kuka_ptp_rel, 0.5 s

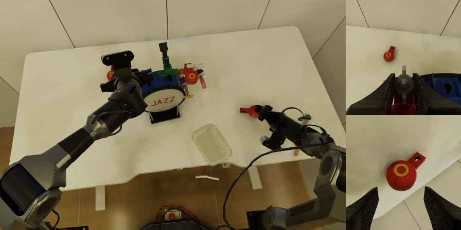R joints -26 97 -33 -70 -30 -100, 358 -362 62, 74 18 -65, 26 81 52, 66. L joints -45 104 -89 52 55 -78, 435 94 236, 76 14 -64, 19 -98 1, 24. Camera -7 -15 868, 43 -3 -90, -7 -100 -1

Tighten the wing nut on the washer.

L: PTP_REL {A1 0.81, A2 -1.52, A3 2.15, A4 -0.66, A5 -3.42, A6 2.44}
L: GRIP(20.5)
